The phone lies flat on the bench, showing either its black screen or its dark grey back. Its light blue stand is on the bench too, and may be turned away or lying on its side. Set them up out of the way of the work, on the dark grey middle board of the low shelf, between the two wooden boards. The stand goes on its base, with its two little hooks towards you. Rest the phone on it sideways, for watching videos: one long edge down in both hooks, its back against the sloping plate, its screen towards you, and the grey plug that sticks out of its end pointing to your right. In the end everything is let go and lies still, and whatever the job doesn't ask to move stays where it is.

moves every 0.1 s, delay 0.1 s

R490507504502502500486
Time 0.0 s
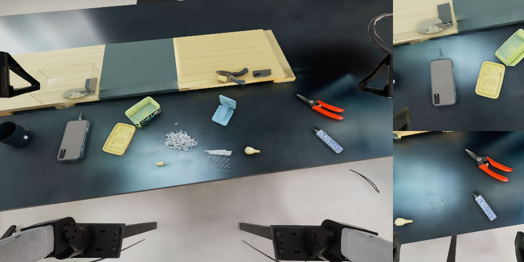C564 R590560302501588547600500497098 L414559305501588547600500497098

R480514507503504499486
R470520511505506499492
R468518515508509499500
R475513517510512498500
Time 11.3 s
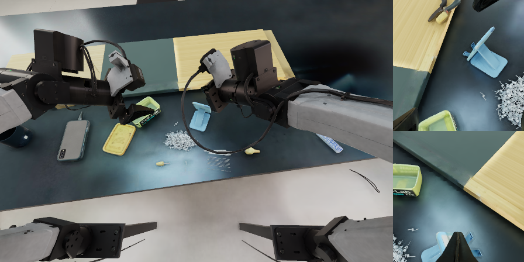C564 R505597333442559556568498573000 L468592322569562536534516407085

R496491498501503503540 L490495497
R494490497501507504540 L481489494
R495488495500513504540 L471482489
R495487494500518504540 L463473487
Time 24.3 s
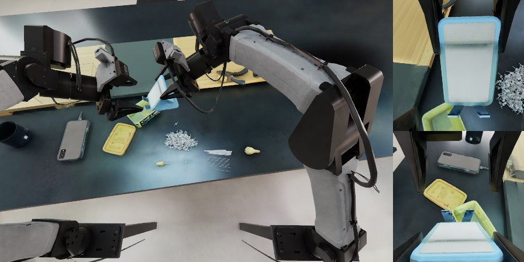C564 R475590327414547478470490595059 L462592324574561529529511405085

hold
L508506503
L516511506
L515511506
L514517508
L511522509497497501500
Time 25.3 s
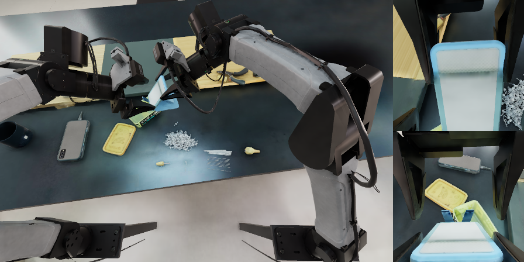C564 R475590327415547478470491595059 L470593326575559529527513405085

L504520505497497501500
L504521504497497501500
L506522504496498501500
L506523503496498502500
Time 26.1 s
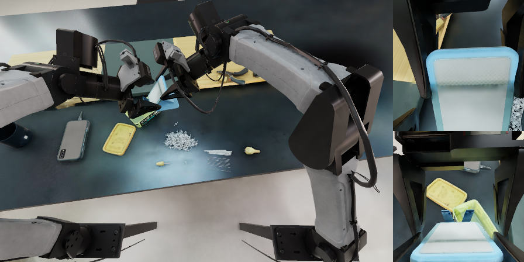C564 R475590327415547478470491595059 L473596328575559530528514405085

L499518500496498501500
L499518500496498501500
L499516500497498501500
L500509500
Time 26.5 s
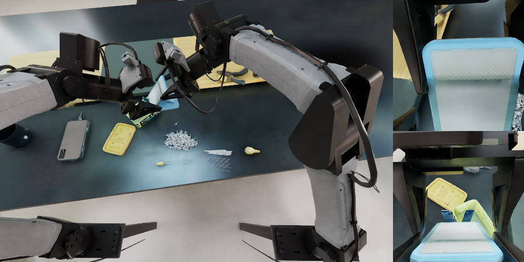C564 R475591327415547478470491595059 L472599328574560530529511405085

L501502501
hold
hold
hold
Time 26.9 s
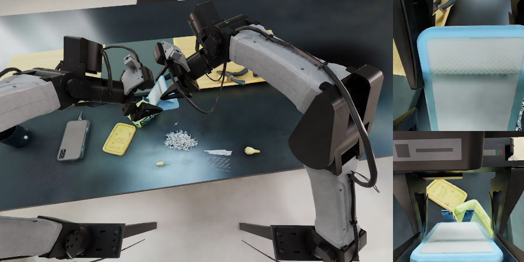C564 R475591327415547478470491595059 L473600328574561530530511405085

hold
L500500499499501501460
L500500499499501500460
L500500499499500500460
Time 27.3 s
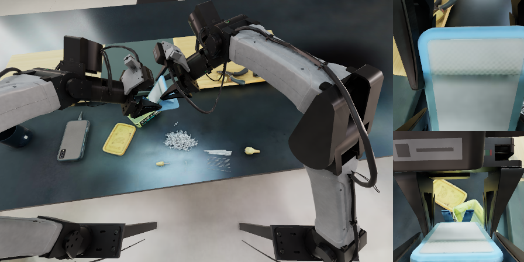C564 R475590328415547478471490595059 L473600328574561530530511405063

L499499501500500501460
L499499501500500501460
L499499501500500501460
hold
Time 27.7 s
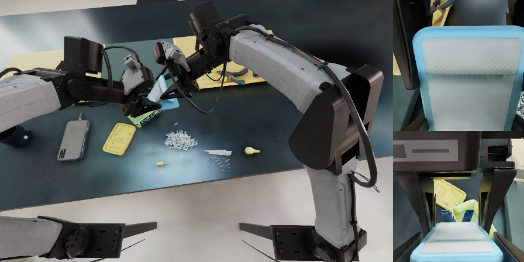C564 R475590328415547479471490595059 L473600328574561530530511405059

hold
hold
hold
hold
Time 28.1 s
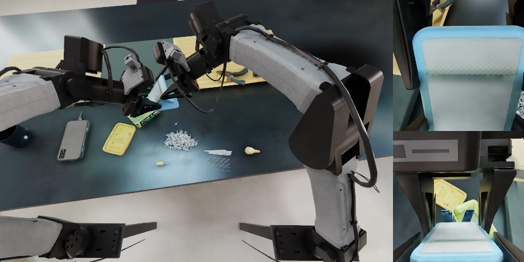C564 R475590328415547478471491595059 L473600328574561529530510405059

hold
R500500499500500500520
R500500499500500500520
R501500499500500500519
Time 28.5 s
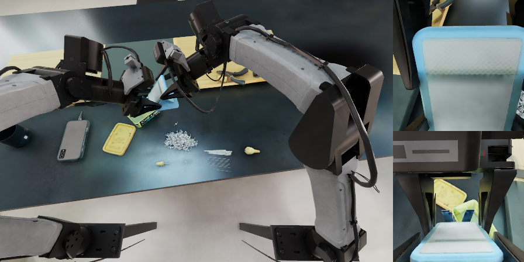C564 R475590328415547478471491595068 L472600328573562529530510405059

R501500500 L501496501
R501500500 L503494500502501497490
R500500499 L503494500502501497490
L503494500502501497490
R510495502 L503494500502501497490
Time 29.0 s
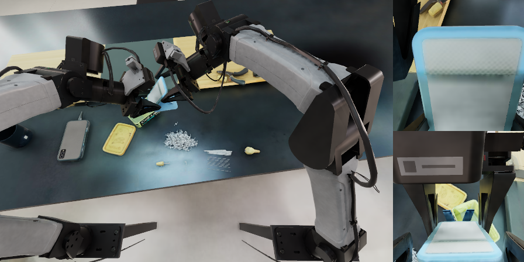C564 R475591328415547478470491595078 L472601328572563530530510405059

R519490505 L503495499501501497490
R531483506 L503496498
R540476508 L502497498
R534475505 L501498498
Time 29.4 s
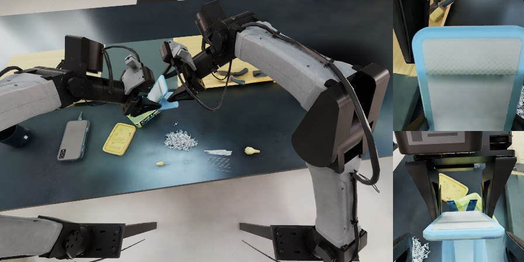C564 R481590329415548478471492595078 L473600328573562530530511405059

R534476497 L500499498
R535480489
R533484487
R536487487 L497500504500495500490
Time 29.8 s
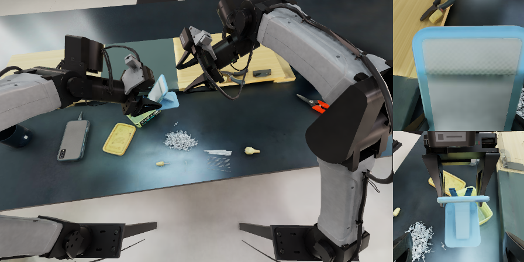C564 R492583330415548480472490595078 L473600328574561530529511405059

R536491487 L495500510501490499490
R525497489497499500500 L492500519502484498490
R514499491 L489500527503478498490
R504500493 L486499534504474498490
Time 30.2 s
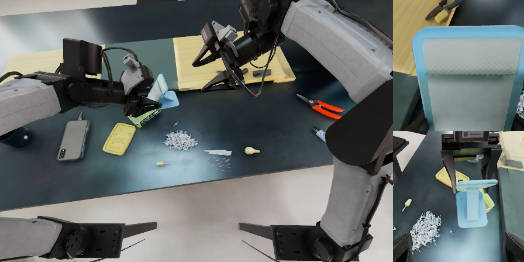C564 R502580328415548481472489595078 L472600329573559535537509407059

R501501495 L485498537504471498490
R500500496 L483495540505470498490
R499500496 L484494541506469498490
R499500497 L484494541506469498490
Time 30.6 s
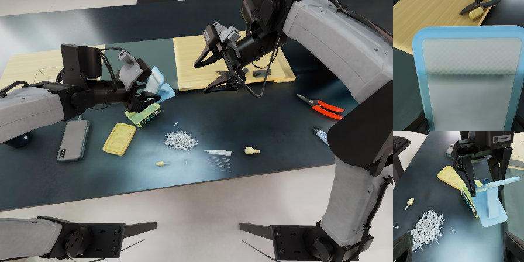C564 R503580327415548480471489595078 L469601338563556554561508421059

L483496541506468498490
L481500541505468497490
L479506541504467498490
L478513540503467498490
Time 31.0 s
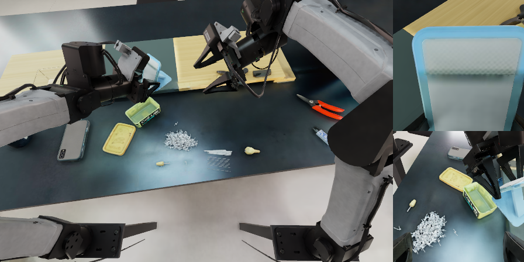C564 R503580326414547479471490595078 L466599346551552569577508437059

L478515539504466498490
L478513540505466497490
L478510541506466497490
L477507542507466497490
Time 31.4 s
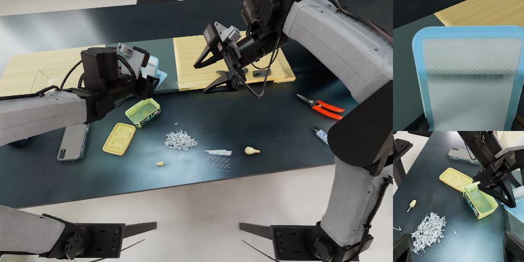C564 R503580326414547479471490595078 L463606354533552579591504459059

L477503543509466497490
L477500543510465497490
L477501541509465497490
L478504537509468498490
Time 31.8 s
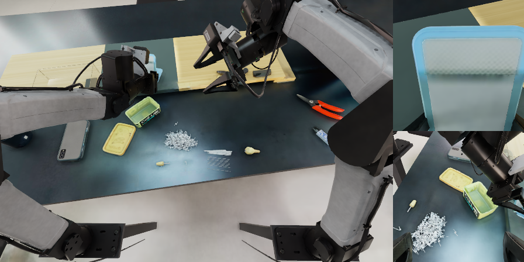C564 R503580326414547479471490595078 L459611364510550586599501488059

L479505531508471499490
L481504521507478500490
L484505515506483501490
L487505512505487501490
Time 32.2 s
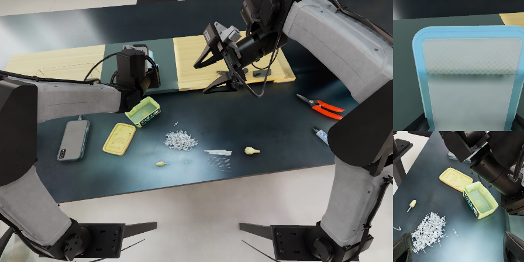C564 R503580326414547479471490595078 L456614370497548588600499504059

L489506512505489502490
L491504510505491502490
L492504509505492503490
L493503509505492503490
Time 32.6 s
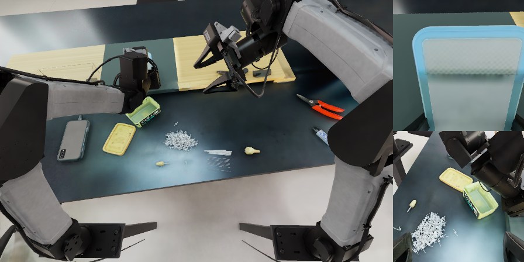C564 R503580326414547479471490595078 L455617371493548588600498509059

L493506508504493503490
L493508507504493503490
L493508507504493503490
L493505506504493503490
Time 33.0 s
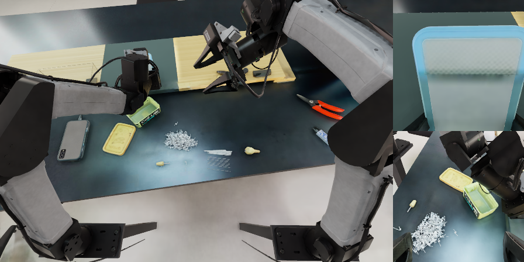C564 R503580326414547479471490595078 L455618371493547588600498509059

L493504505503494503490
L493503505503494503490
L493503505503494503490
L492503504503494503490
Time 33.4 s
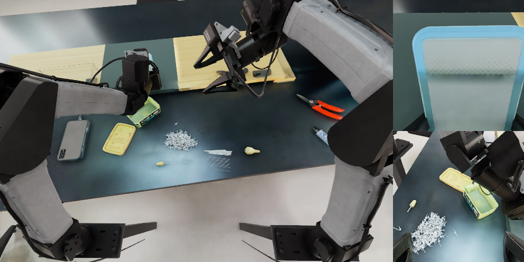C564 R503580326414547479471490595078 L455619372493546589600497510059

L492503504502494503490
L493503503502494503490
L494501503501495503490
L496500502501497502490
